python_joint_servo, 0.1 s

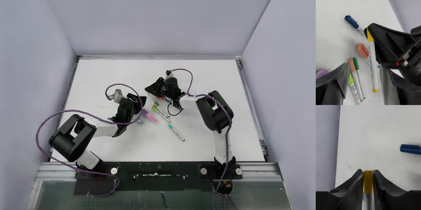R joints 32 123 70 33 -14 58, 441 59 84, 63 70 -33, 11 -51 -85, 11. L joints -35 89 28 40 -21 -70, 354 97 100, 92 -21 -33, 18 -52 84, 48. Camera -164 13 954, 50 -1 -87, 0 -100 1
right.servo_j([0.562, 2.139, 1.214, 0.573, -0.246, 1.009])
right.gripper.move(0.011)
left.servo_j([-0.613, 1.558, 0.488, 0.701, -0.363, -1.223])
left.gripper.move(0.048)

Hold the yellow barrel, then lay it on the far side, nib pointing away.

right.servo_j([0.551, 2.150, 1.223, 0.622, -0.226, 1.020])
right.gripper.move(0.000)
left.servo_j([-0.622, 1.576, 0.517, 0.734, -0.397, -1.233])
left.gripper.move(0.047)
